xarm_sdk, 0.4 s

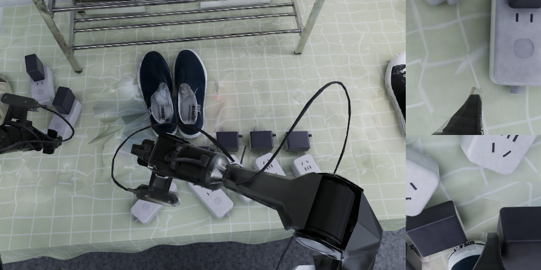R 261 66 106, 34 15 -93, 26 94 24, 56. L 351 357 72, 41 -13 -90, -29 -96 0, 74. Camera -3 -6 854, 39 -2 -92, -7 -100 0
right.set_servo_cartesian([261.3, 66.4, 106.0, 165.5, 16.2, 160.5])
right.set_gripper_position(473)
left.set_servo_cartesian([351.2, 356.8, 71.6, 179.7, -25.7, -16.8])
left.set_gripper_position(621)

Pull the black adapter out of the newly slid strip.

right.set_servo_cartesian([272.4, 63.2, 69.6, 178.8, 22.4, 174.8])
right.set_gripper_position(421)
left.set_servo_cartesian([351.3, 356.9, 71.9, 179.9, -25.7, -17.0])
left.set_gripper_position(626)
